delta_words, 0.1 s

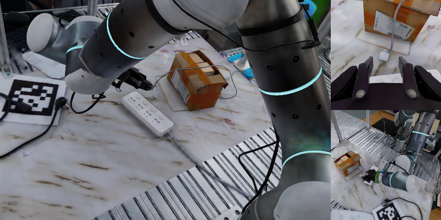R 98 700 822, 68 59 43, 61 -14 -78, 47. Camera 794, 16 70 70, 97 -23 0

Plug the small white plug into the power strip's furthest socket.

R left 2 down 5 away 6 tipaway 2 cw 2 tipright 1 close 1
